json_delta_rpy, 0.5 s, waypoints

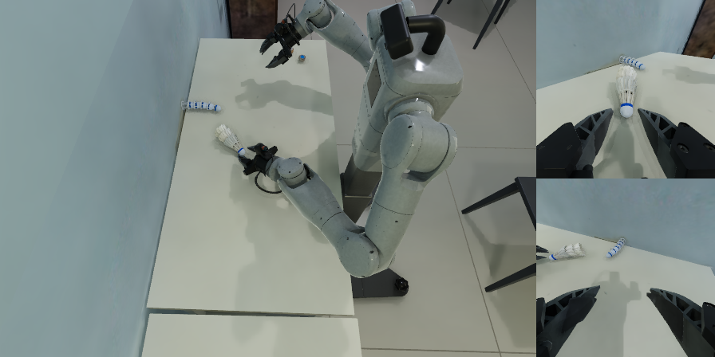R 361 -408 132, 75 30 -59, 38 -93 2, 79. L 416 -25 33, 67 -61 -42, -68 -73 -1, 41. Camera 300 618 982, 3 -49 -87, -100 -5 0

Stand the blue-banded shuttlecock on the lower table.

{"left": {"position": {"x": 14.7, "y": -16.8, "z": -17.9}, "rotation": {"roll": -0.1, "pitch": 0.0, "yaw": -0.5}, "grip": 0.51}}
